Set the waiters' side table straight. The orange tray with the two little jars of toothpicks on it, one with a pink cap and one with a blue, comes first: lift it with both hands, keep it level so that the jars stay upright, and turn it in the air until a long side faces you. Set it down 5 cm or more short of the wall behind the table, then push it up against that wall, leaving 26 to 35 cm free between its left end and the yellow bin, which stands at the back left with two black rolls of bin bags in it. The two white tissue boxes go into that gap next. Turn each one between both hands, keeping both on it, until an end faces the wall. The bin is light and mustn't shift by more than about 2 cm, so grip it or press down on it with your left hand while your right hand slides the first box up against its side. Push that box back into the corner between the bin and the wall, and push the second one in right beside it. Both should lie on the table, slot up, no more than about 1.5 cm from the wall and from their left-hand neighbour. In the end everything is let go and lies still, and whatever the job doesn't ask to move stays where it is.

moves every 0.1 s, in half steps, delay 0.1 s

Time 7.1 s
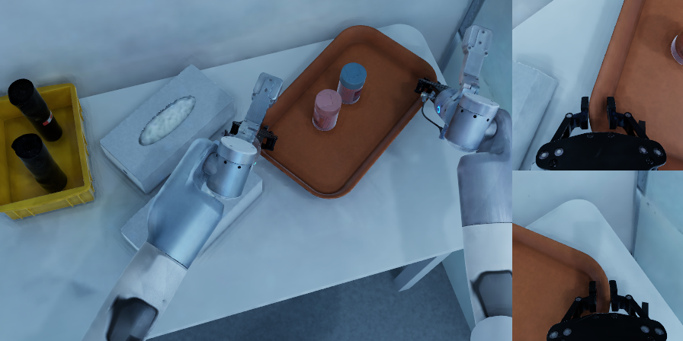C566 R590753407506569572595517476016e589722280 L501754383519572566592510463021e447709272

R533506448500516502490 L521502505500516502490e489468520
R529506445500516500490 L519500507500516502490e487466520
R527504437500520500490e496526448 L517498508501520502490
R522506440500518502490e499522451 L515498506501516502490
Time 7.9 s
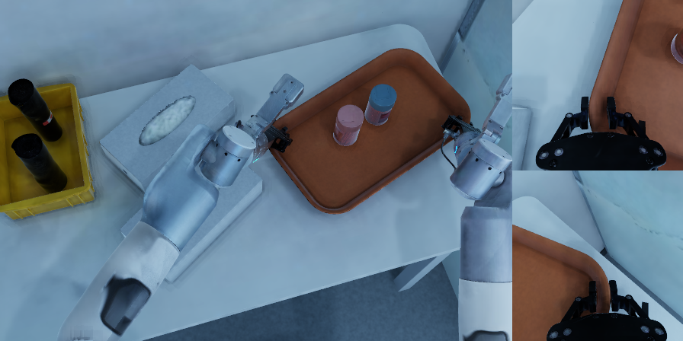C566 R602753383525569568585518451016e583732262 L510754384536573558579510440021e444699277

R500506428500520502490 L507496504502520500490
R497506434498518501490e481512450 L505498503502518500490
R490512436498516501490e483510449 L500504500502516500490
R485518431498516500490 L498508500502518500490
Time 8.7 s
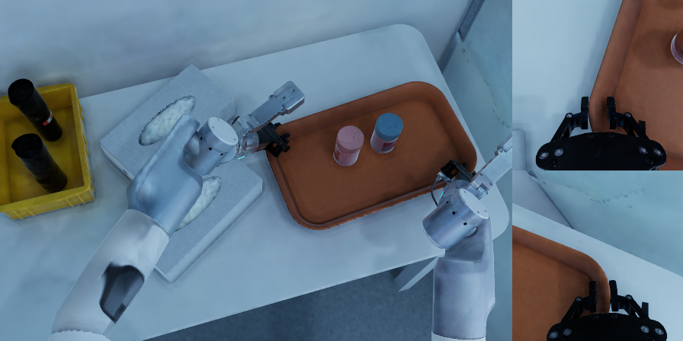C566 R599757358542568560569518430016e574736243 L511759382550572548561510421021e444695280

R488530474e512498474 L496518501
R496526493e526498488 L501516504
R499524496 L501516502
R501522496 L502514500
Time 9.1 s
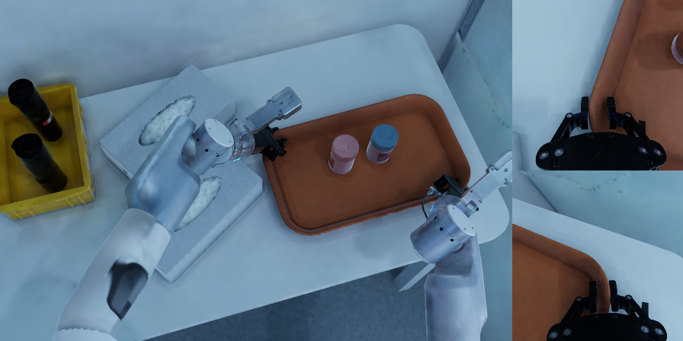C566 R598761355542569559568519429015e574736238 L510762382550573546559510420021e446695280

R500514498 L502508500
R499508498 L502506499
R499506498498500500530 L500506498500500498524
R499506498498500500530 L500506498500500498524
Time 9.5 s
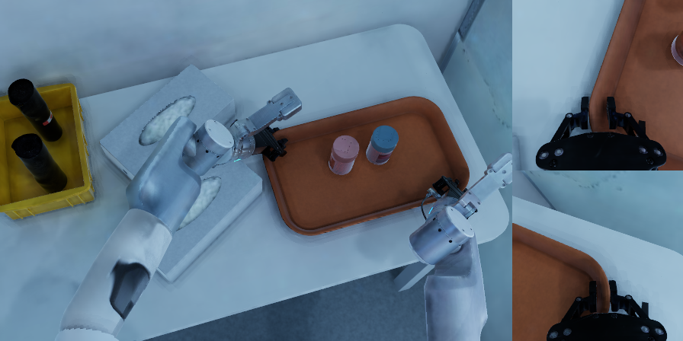C566 R598762355542569559568519429019e574736238 L510763382550573547559511420023e446695280

R499506498498500500524 L500506498500500500520
R499506498498500500507
R499504498
R499504498
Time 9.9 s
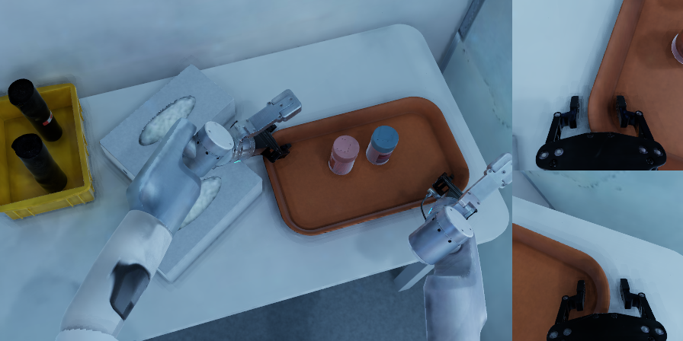C566 R598763355543569559568518429044e574736239 L510763382550573547559510420044e445695280

hold
R498478500 L500476500
R500454500 L500452500
R501436504e500500518 L499434506
R501434502e495500521 L499432506
R503458505 L499456504
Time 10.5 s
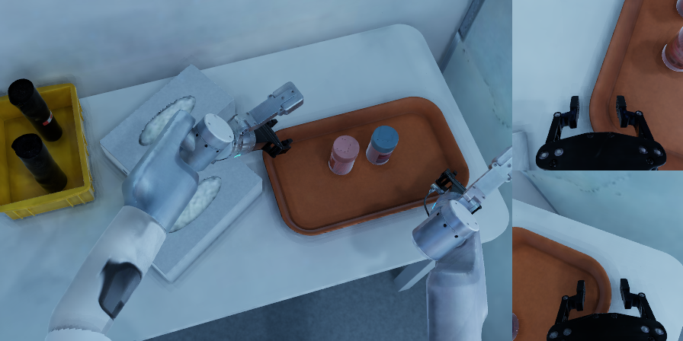C566 R598753354543570558569517429044e573736241 L510754382550573546559510420044e443693280

R501482504 L499480504
hold
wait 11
R493498496500492498500
R487498495499484496500
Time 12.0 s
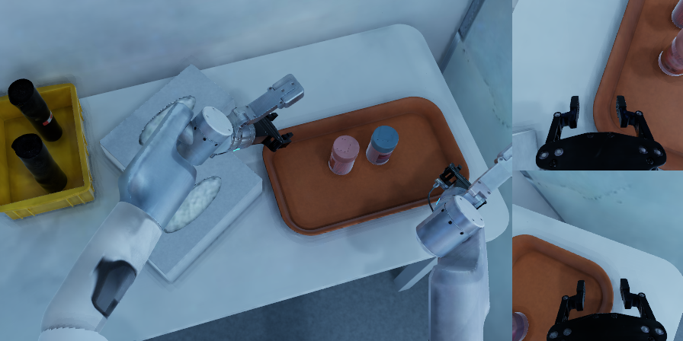C566 R597751355542569559570518431044e574736241 L510751382550573547559511420044e442691280

R480498487497474493500
R475494484498468491500
R474494480498464491505
R472496479498464491505
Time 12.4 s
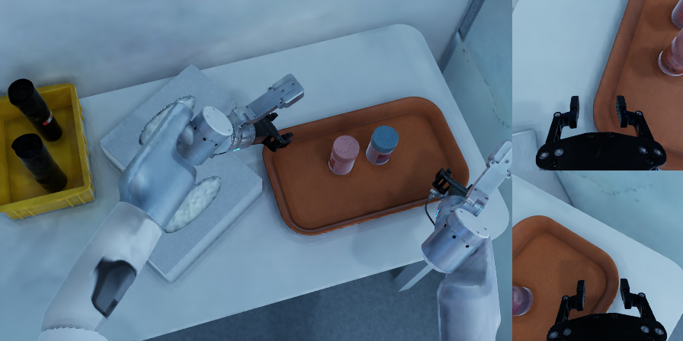C566 R591749352530568567584514448045e581734235 L510751382550573547559511420044e442691280

R476496480496464489505
R472496479496464489500
R472496479496464491500
R470498479494464492500
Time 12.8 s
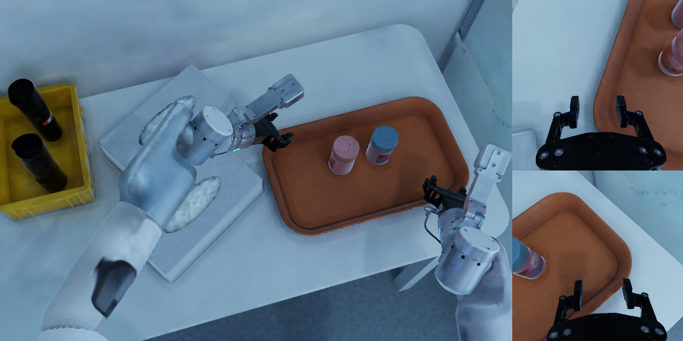C566 R585748349516568572595508471050e593730230 L510751382550573547559511420044e442691280

R472498479492466490500e585462497
R470498479490466491500e591456507
R471500477486466489507
R469502476484468490507
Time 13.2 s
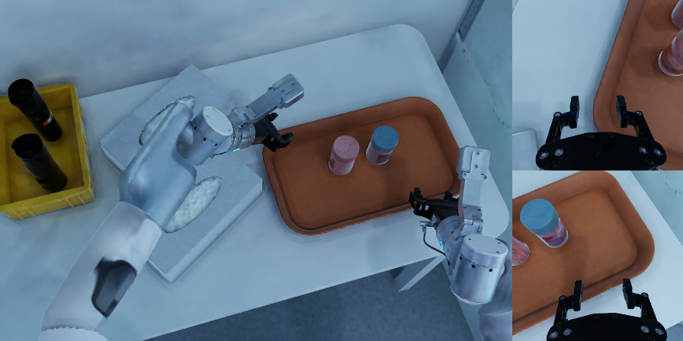C566 R578748344502573568600502495052e606724231 L510751382550573547559511420044e442691280

R466502480479472493507e537482544
R465502482477474495500e544478560
R468504486475476492500
R472506487475482492500
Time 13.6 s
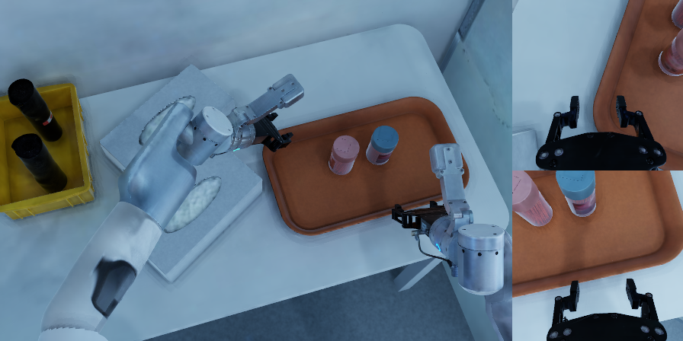C566 R569750338492585553599500514058e614719239 L510751382550573547559511420044e442691280

R484500498485488494500e551454561
R490500500489492495500e566432561
R492506492485492492505
R494506492487492493505
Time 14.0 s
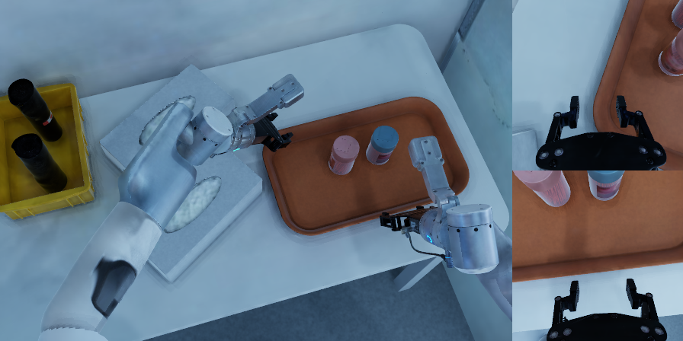C566 R565751336490591541598501522060e623711252 L510751382550573547559511420044e442691280

R494502499489494493500
R494502499491496496500e527448543
R498500500493494494500
R495504497491494496500
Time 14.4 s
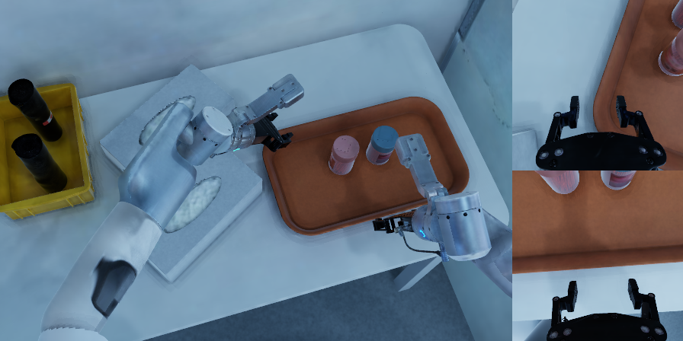C566 R563752334491594534597500526063e628702261 L510751382550573547559511420044e442691280

R493504496490496498500e510464535
hold
R505498505
R504500501
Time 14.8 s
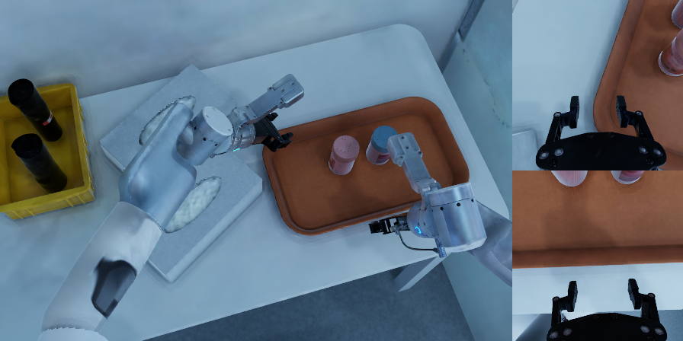C566 R561752334491595530596500528063e629698265 L510751382550573547559511420044e442691280

hold
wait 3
R500524498
R500544498
R497556493e501502496
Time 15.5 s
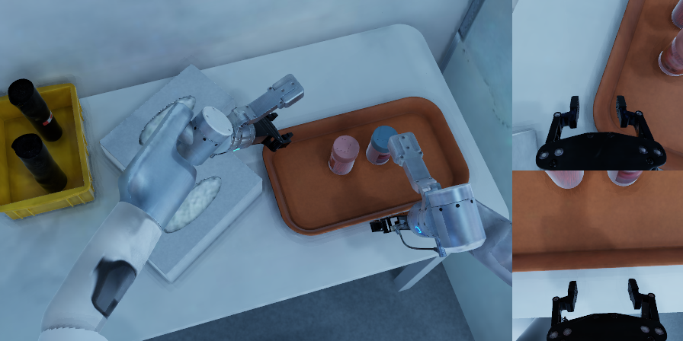C566 R562756335492595531596499527063e629698264 L510751382550573547559511420044e442691280

R497556493e503492503
R501532515
R495510532
R483498556e477504546
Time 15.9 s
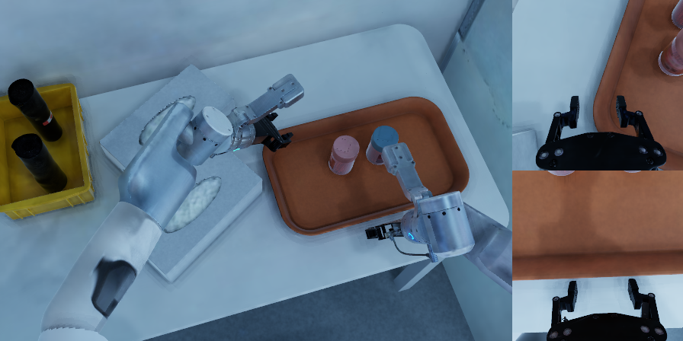C566 R561763336492595529596500528063e627699266 L510751382550573547559511420044e442691280

R478496569e472502557
R486492552
R483492554
R481498561e470500548
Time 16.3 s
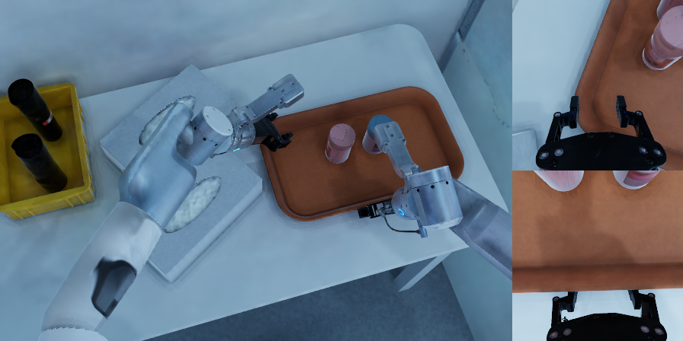C566 R558764346492595529596500528063e622700275 L510751382550573547559511420044e442691280

R480494559e476488550
R483490564
R479492573
R478494560
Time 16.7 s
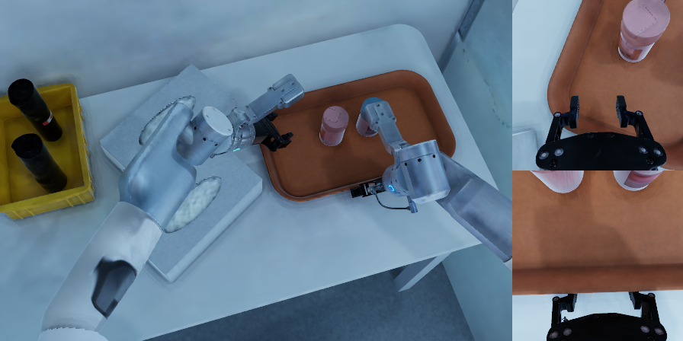C566 R555764359492595529596500528063e617700283 L510751382550573547559511420044e442691280

R476494560e469482546
R476496566e465474553
R485490564
R481490563
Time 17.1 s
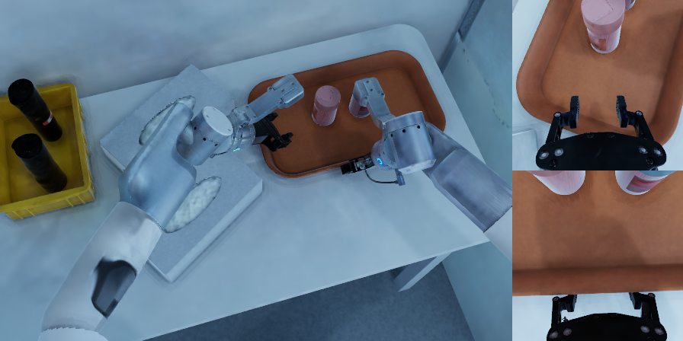C566 R552763370492595529596500527063e609698292 L510751382550573547559511420044e442691280

R476496568
R478494557e463472543
R477494554e465464543
R485492564
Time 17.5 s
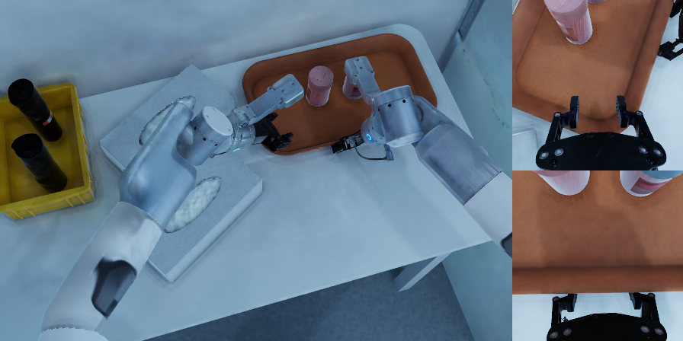C566 R548764381491595529596501528063e601696299 L510751382550573547559511420044e442691280

R486492552
R486492534
R492496517e488478516
R494496507e498482510
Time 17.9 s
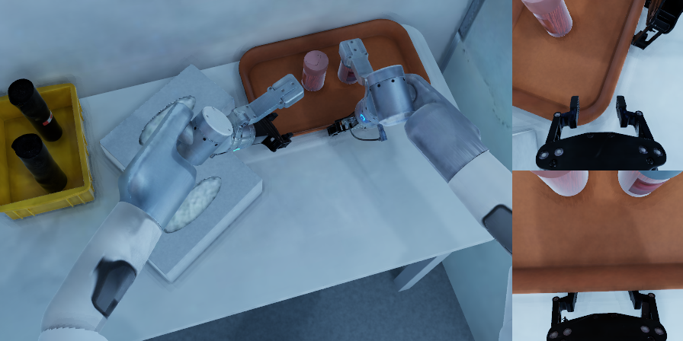C566 R546764388491595529596501527063e596693303 L510751382550573547559511420044e441691280

R506480493 L483488492503510505500
R511470480 L469476484506520510500
R505452479 L457470484507524512492
R500438484e529462501 L459470482507524512492
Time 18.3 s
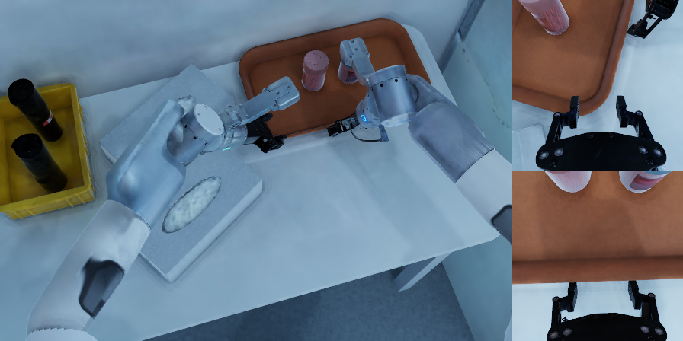C566 R547759385491595529596500527063e600689303 L505747379552574542549515414041e436688280

R497436493e523454505 L464474485506520510495
R483452486506496501493 L464474485506522510495
R461472466505494505493 L461474483507524512500
R456488459501492506495 L464476487506520510500
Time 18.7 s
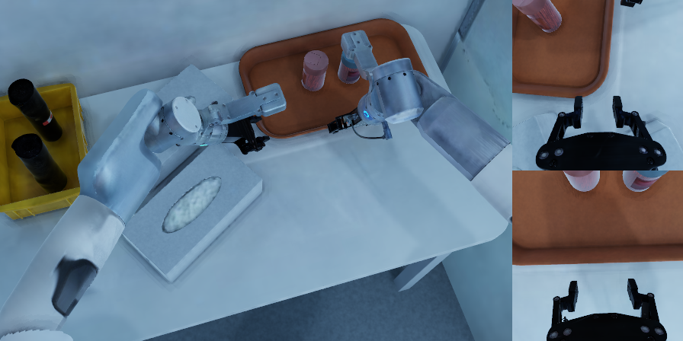C566 R542749380488595530596503529058e604685303 L498742376553576537532522408033e430682279

R459496457501492506491 L466476486506520510495
R453498454503494507492e514492495 L463476483506524512495
R455498457503494507495e511490496 L462478485506520510500
R457496457503492505491 L462484487506520510495
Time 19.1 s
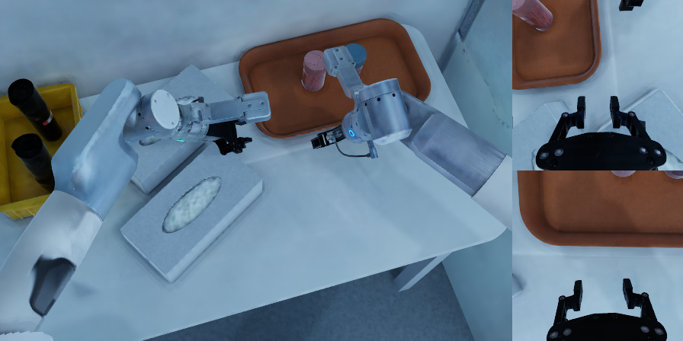C566 R532749371482594530594507533049e606685301 L491737372553578532517527405028e425677278

R451494456503494507492 L461488483506524512495
R453498454501494506495 L464488487506520510500
R453500454501492506491 L462492487506520510495
R448498451502492509492 L459498482506522512500
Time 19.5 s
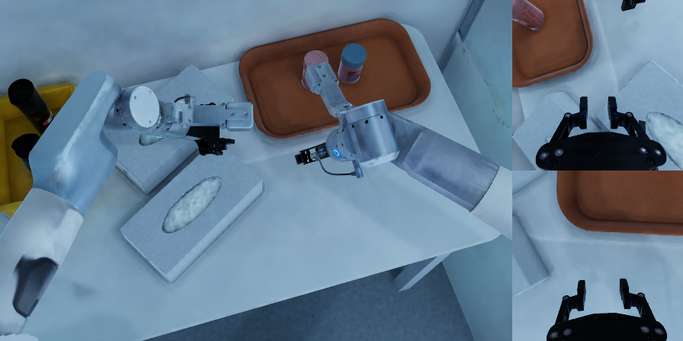C566 R523747363476592531592512537040e606685301 L484735368553581526498532405022e422674276

R453500456501494506494 L462500485506520510500
R451500454501494506491 L462504485506520510495
R446498450502492509492 L461510483506522512495
R450498451501492506495 L462510485504520509500
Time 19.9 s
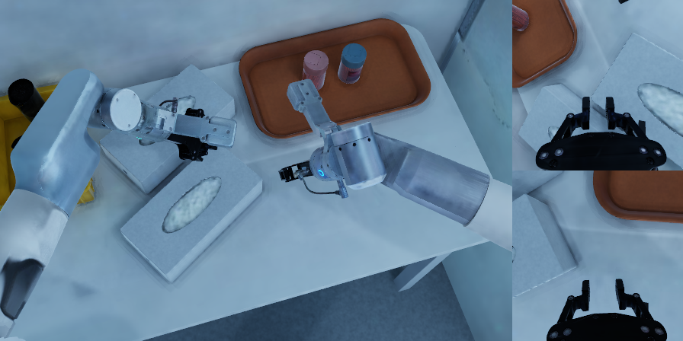C566 R513747354470590531590516541028e606687300 L477735365551584521481535408016e419672275

R449498453501492506491 L462514485504520509495
R444498450502492509492 L459518484506522512495e493484496
R449500453500492508495 L462518485506520512500e493484496
R450500451501492506491 L460520485506520512500
